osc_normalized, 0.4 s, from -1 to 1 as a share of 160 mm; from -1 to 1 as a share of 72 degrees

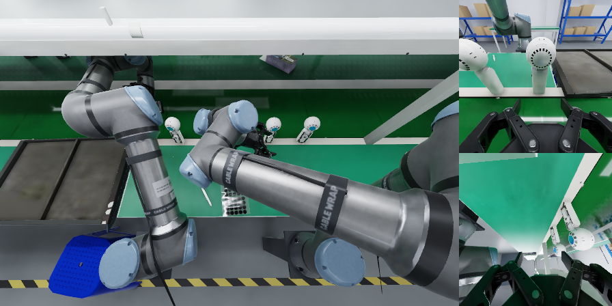R 385 -169 186, 9 -81 -58, 100 6 7, 87. L 581 412 71, -83 0 -56, 0 100 0, 88. Camera 70 3 748, 44 0 -90, 0 -100 0

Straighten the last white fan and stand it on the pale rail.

done
